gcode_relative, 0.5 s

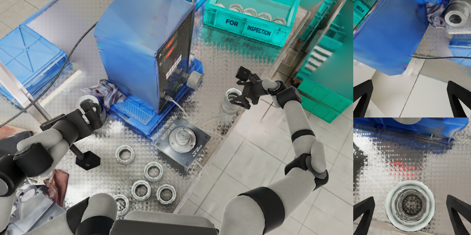R 574 -215 124, 21 67 -72, 95 -30 0, 88. L 281 238 446, 78 -4 -62, -29 86 -42, 89. Camera -38 -20 1115, 44 3 -90, 7 -100 1

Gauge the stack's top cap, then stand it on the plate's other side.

T1 G91 G1 X2.3 Y1.7 Z-28.6 A0.0 B0.0 C0.0 S86.9
